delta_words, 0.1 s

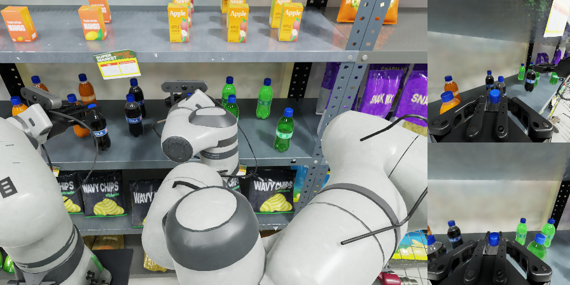R -68 502 835, 2 18 98, 100 0 -2, 26. L -352 512 764, 55 17 81, 83 -1 -56, 27. Camera 690, 1 64 77, 100 -2 0

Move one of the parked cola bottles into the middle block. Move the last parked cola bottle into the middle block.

R left 14 up 3 away 33 ccw 2 close 26 L left 5 up 7 near 3 cw 1 close 26
